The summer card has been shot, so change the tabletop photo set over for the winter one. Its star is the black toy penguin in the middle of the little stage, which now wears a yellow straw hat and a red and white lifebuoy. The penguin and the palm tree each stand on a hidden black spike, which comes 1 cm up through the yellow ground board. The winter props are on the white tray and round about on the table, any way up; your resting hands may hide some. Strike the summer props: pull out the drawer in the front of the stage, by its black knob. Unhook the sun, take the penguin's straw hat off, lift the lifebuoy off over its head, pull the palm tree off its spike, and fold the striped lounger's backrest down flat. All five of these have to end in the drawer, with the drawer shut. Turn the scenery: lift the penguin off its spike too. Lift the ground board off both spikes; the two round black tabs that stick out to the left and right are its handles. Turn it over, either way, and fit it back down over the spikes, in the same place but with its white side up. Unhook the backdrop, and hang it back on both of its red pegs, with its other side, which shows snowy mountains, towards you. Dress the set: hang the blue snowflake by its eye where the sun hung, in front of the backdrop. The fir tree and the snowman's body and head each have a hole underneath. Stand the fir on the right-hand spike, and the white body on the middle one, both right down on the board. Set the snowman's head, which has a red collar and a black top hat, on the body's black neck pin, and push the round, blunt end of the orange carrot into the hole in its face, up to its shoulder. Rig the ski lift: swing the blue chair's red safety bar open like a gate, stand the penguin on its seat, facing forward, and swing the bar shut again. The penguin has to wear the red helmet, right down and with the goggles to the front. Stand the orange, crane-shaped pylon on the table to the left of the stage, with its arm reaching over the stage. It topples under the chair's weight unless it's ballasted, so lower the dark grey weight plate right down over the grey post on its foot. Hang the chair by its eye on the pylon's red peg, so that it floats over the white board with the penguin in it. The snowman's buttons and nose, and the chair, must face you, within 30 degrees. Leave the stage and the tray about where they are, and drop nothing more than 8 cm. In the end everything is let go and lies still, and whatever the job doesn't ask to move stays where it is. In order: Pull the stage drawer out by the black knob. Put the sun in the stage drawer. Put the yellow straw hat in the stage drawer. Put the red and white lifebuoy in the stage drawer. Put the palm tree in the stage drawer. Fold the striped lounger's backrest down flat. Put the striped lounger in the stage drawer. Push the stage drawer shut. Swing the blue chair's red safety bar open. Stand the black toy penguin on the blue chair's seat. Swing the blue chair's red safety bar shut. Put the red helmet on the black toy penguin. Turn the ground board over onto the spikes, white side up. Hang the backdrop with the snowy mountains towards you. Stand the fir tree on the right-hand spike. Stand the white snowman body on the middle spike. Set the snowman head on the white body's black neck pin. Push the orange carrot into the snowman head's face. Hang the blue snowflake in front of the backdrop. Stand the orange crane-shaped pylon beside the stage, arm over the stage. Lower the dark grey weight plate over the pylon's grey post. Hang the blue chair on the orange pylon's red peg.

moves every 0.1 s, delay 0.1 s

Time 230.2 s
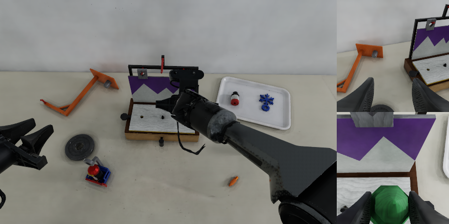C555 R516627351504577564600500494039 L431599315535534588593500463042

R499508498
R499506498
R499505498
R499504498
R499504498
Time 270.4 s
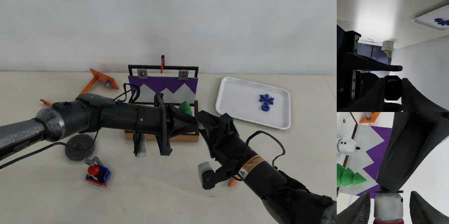C555 R520603320448517584483402510042 L517605317594534508487511599018

hold
R503499496
R505499493
R506499491
R506499490
R507499490
R507499490
R508499491
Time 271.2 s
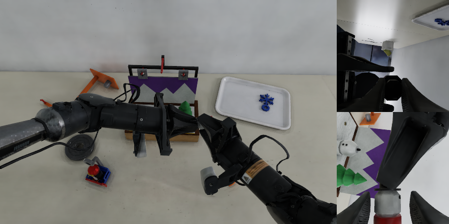C555 R521602317447517583483402509042 L517605317594534508487511599018

R507500494
R506501497
R505501498
R504501499
R504501499
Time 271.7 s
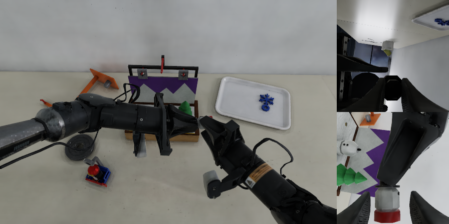C555 R522601316447517583483402509042 L517605317594534508487511599018

R504501499
R503501499
R502501499
hold
hold
hold
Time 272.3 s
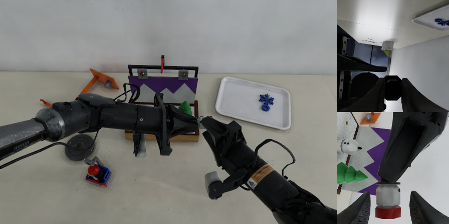C555 R523601315447517583483402509042 L517605317594534508487511599018

R507499492498501501500
R514498485497502502500
R520500486492505506494
R522503491488508509494
R523504496485510512500
R524505498484512513500
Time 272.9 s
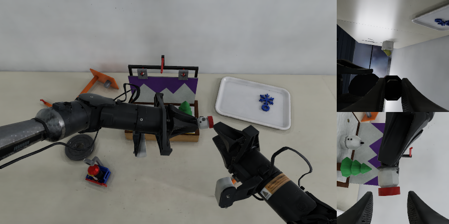C555 R529600311451519585492402518037 L517605317594534508487511599018

R524505499484513514500
R524506499485513514500
R525506500485514515500
R525506500485515516500
R524506499485515516500
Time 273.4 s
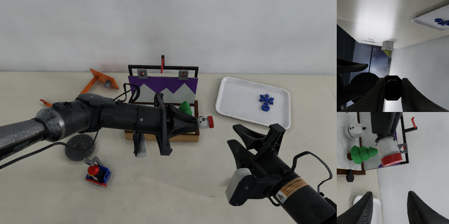C555 R539601310462527588516408535037 L517605317594534508487511599018

R524507499485515516500
R523508499485515516500
R521508499486515516500
R519508498486515516500
R518507499487515516500
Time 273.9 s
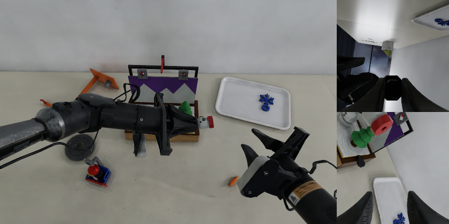C555 R548604309474537589544423546037 L517605317594534508487511599018

R516507499487515516500
R515507499487515516500
R513508499487515516500
R511509499486515516500
R509510498486515516500
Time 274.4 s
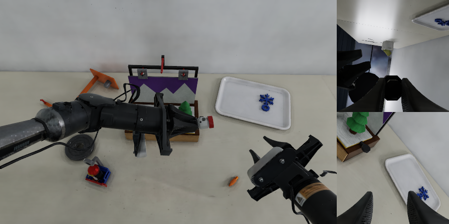C555 R555609307483549585569444546037 L517605317594534508487511599018

R508511498486515515500
R506513497485515515500
R504514496485515514500
R501517496484515514500
R499519495483514513500
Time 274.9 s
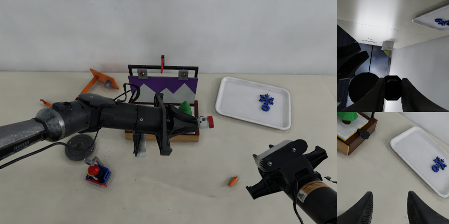C555 R558614304489562578587468538037 L517605317594534508487511599018

R498520495482515512500
R496520494482515511500
R495520494482515510500
R495520493482514509500
R494519493482514508500
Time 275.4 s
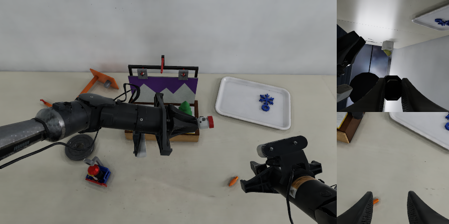C555 R559622301493577564598493520037 L517605317594534508487511599018

R493519493482515507500
R492519493482517507500
R493519493482517506500
R493517494483517504500
R492516494483517504500
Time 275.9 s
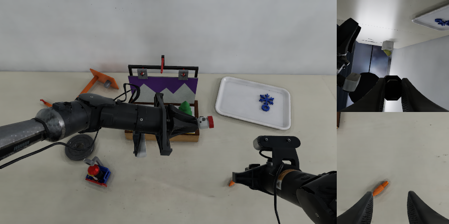C555 R557629298496588547600505499037 L517605317594534508487511599018

R491515495483518503500
R491515495484519502500
R491514496484519502500
R491513497485520501500
R490512498485520500500
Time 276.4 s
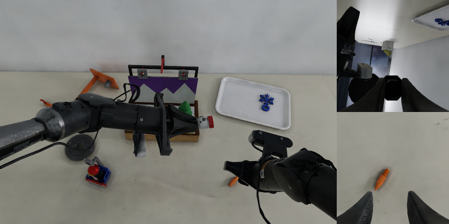C555 R555636296502596527595506468037 L517605317594534508487511599018

R489511499485521499500
R488510500486521498500
R488509501487521498500
R488508501488522497500
R488508502489521497500
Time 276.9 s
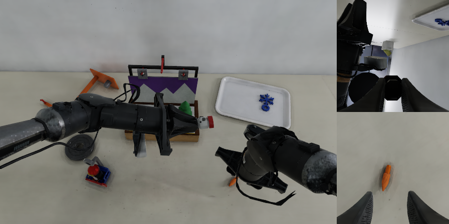C555 R551639298508599509581499441037 L517605317594534508487511599018

R490506500491515497500
R493507498493509498500
R495508497495505498500
R496510497496503499500
R496511498496503499500
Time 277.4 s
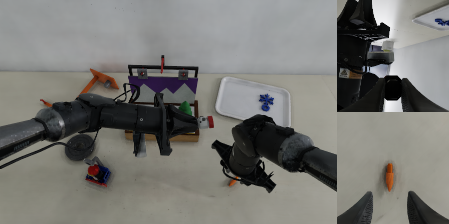C555 R549642299511599500568492427037 L517605317594534508487511599018

R496511499496503499500
R495509500497502499500
R495505500
R495503500
R496502499
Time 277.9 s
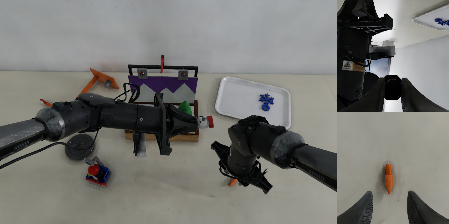C555 R549644299513599497565490425037 L517605317594534508487511599018

R496502499
R496502499
R497502498
R498501498
R500500498
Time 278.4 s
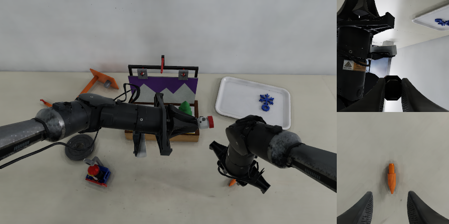C555 R548645299512599497565489425037 L517605317594534508487511599018

hold
hold
hold
hold
R500508501497500499500
R501515501495499498500
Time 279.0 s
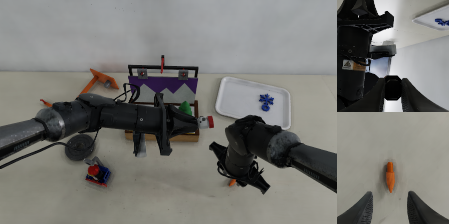C555 R548645299513599495565488425037 L517605317594534508487511599018

R502520500495499498500
R503520500496499499500
R502514501
R501512502
R501511503
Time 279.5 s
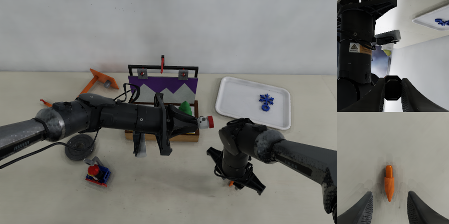C555 R548651298515598489566481427037 L517605317594534508487511599018

R502511502
R503511500
R504511499
R505511498
R505509498
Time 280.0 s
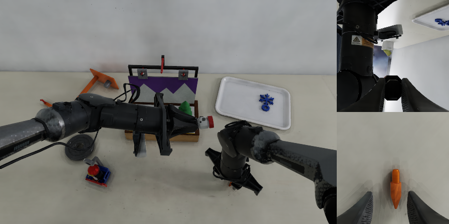C555 R548655299514598490567483428037 L517605317594534508487511599018

R505508498
R505506499
R505505499
R505505498
R506505498
R505505498500501499494
R505505498500501499494
R505505498500500499489
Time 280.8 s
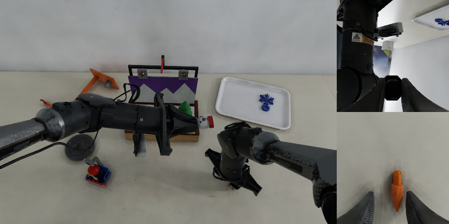C555 R547656299514599491567484427033 L517605317594534508487511599018

R506505497499500499489
R506504497499500499489
R506504496499500499489
R505503496498500499491
R505503496498500499493
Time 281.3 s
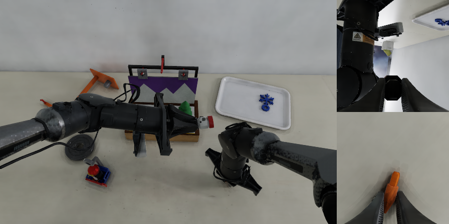C555 R548656300513599492567485427012 L517605317594534508487511599018

R504503496498500499494
R504503496498500499495
R504502496499500499495
R504502496499500499504
R503502497
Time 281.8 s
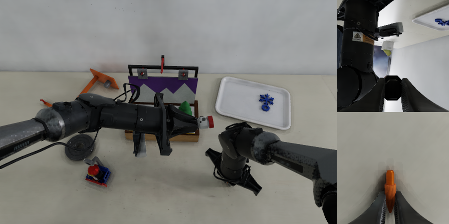C555 R548657300513599492567485427010 L517605317594534508487511599018

R503502498
R503502498
R503502498
R503502498
R503502498
R503502498
R503502498
R503502498 L496501500507502504500
R503502498 L492503501514505508500
R503502498 L490504501519507510500
R503502498 L488503503523508511500
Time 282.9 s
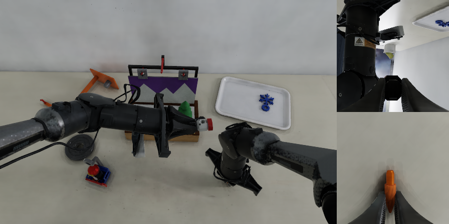C555 R548657300513599492567485427010 L517607316592537507491505599018

R503502498 L487501505525507511500
R503502498 L487501505525507512500
R503502498 L487501505525507512500
R503502498 L487502505525507512500
R503502498 L486503506525507512500
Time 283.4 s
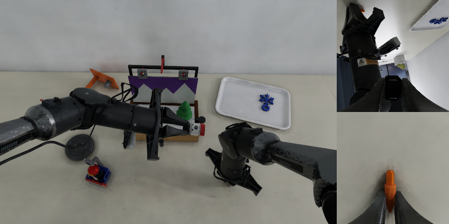C555 R548657300513599492567485427010 L512608316588547508505475597018

R503502498 L486504505525507512500
R502493498 L485505504524507512500
R501483499 L485506504524507513500
R498475499500499502500 L485506504524507513500
R492467502502498504500 L485505504524508513500
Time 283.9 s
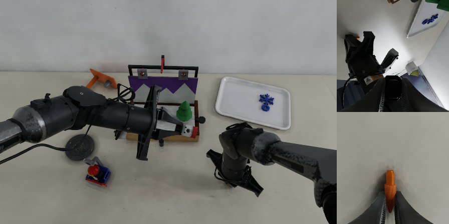C555 R549656298515598489566482427010 L507610318582555514521448583018

R480460506506495511500 L485505504524508512500
R471457508508493516500 L486505504524507512500
R474466508507494514500 L489504504518505509500
R473466508508493515500 L490503505518505509500
R470463508509492517500 L490503504520506510500
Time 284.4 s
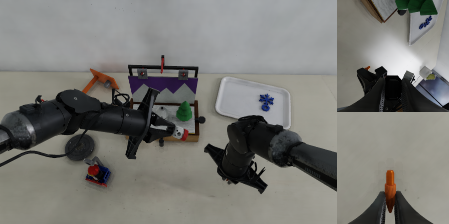C555 R544646298504600493572492431010 L503611319577560521535433565018

R474468508508493514500 L491502502516505508500
R471467508508492516500 L491503502518505509500
R468463508509491518500 L490503502520506510500
R462459509511489521500 L489503503523507512500
R460457510512489523500 L488503503524508512500
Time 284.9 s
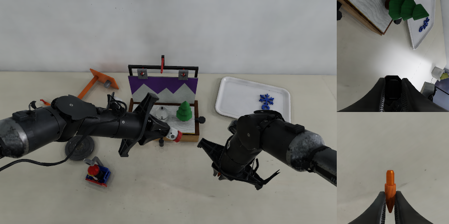C555 R534636298485599499579512440010 L499613319573562528548424544018

R459459511512489523500 L489502503525508512500
R460460511513489524500 L489502503525508512500
R460462512513489524500 L492500503518505509500
R460463512514489524500 L496499502510502505500
R461467510513489523500 L498498502505500502500
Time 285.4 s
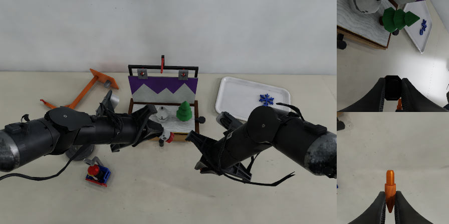C555 R522627299459591504580537453010 L495614320569562537560422518018

R462469509513490523500 L499499501503500502500
R473475508510493516500 L499499500503500502500
R476479507509494515500 L499499500503500502500
R477482507508494514500
R477483506508494514500
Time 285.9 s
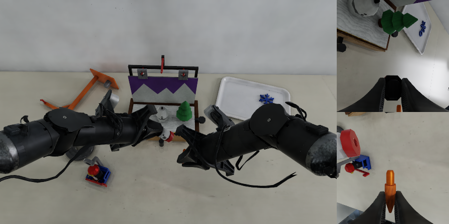C555 R509619302436577507572563469010 L495614320568562539561423515018

R482486505507496510500
R485486505506497509500
R486487505506497509500
R485487505505497509500
R486487504505497508500
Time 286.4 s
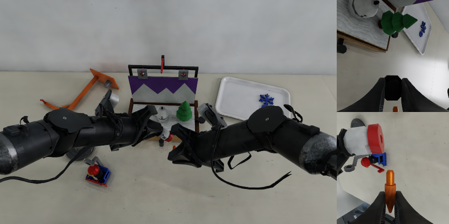C555 R504618303428569507566571477010 L495614320568562540562423514018

R486487504505497508500
R485486503505496508500
R486486501504496508500
R489487501503497506500
R492487501503498505500
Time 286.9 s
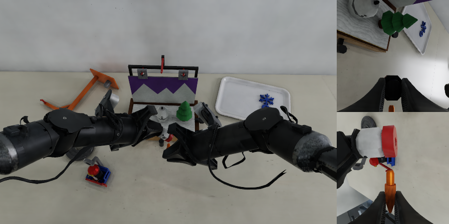C555 R500617304423563507561577481010 L495614320568562540562423514018

R493488501503499504500
R494488501503499503500
R494488501502499503500
R495489501502499502500
R496490501502499502500
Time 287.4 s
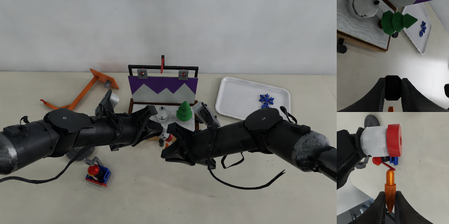C555 R500616304421562507560578482010 L495614320568562540562423514018

R497492502
R498494502
R499496501
R500498500
hold
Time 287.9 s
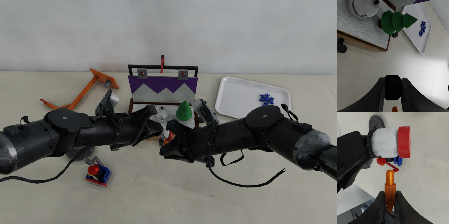C555 R499615304421560507559579483010 L495614320568562540562423514018

hold
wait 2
R498502500498498500500
R496504501496496500500
R496505502496496500500
R498509503496497499500
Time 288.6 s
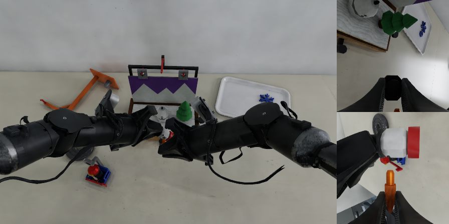C555 R498613305420559506558580485010 L495614320568562540562423514018

R500510505497499499500
R501509504
R502508503
R502507502
R502506502
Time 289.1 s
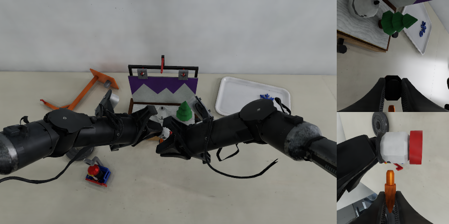C555 R497614306419559502558580485010 L495614320568562540562423514018

R502506501
R503507501
R503506501
R502504501
R501502500
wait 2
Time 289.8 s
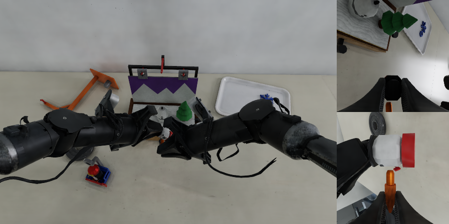C555 R497616306420559502558579484010 L495614320568562540562423514018

hold
R501500501
R502499501
R503499502
R503499502
R502499501
hold
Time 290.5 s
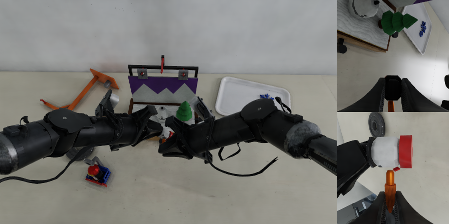C555 R498616306420560502558579483010 L495614320568562540562423514018

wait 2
R499499502
R499499503
R499499505
R500500506
R500501506
R500501507
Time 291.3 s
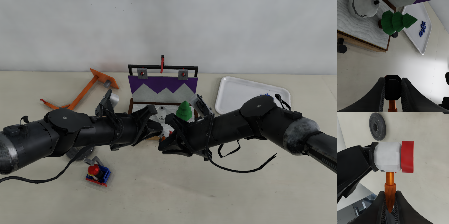C555 R498615308420559501558579484010 L495614320568562540562423514018

R500501507
R500500507
R500500507
R499500507
R499501507
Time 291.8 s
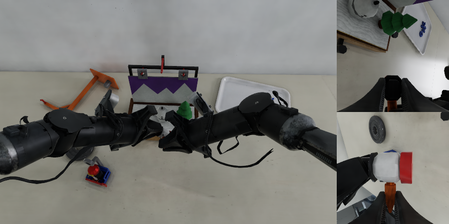C555 R498616310420560501559579483010 L495614320568562540562423514018

R500501508
R500500506
R500500504
R501500504
R501500504
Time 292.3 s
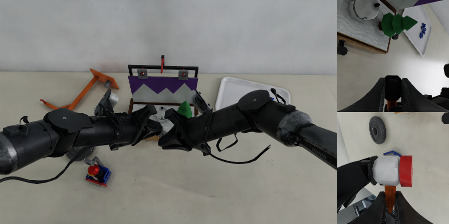C555 R498616311419559500558579484010 L494614321567562541562423514018

R501500504
R501500504
R501500504
R501500504
R501500504
R501500503
R501500503
R501500503
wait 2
R500500501500500500514
R500500501500500500514
R500500500500500500508
R498500496
R498500497
